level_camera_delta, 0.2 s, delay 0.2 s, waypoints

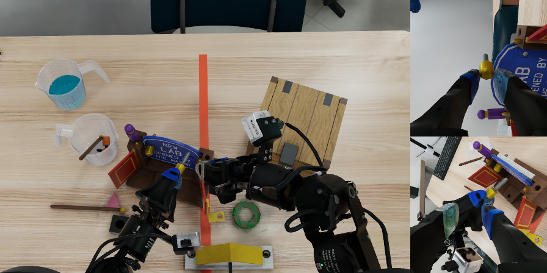R 3 631 245, -76 50 42, 65 63 43, 23. L -48 708 262, 48 -3 88, 3 100 1, 15. Camera 865, 0 90 43, 100 0 0

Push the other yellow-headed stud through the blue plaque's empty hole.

R502498501502500499501 L502530497494487507485
